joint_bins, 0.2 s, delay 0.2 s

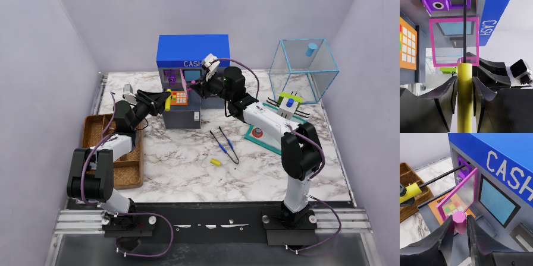R joints 31 109 84 19 -23 -3, 460 52 271, 58 81 -9, 81 -58 0, 16. L joints -5 90 41 52 31 -90, 417 158 254, 82 -57 3, -3 0 100, 18. Camera -160 21 979, 49 1 -87, 0 -100 -1

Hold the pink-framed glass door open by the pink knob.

128 128 128 128 128 128 28 128 122 123 127 128 128 0
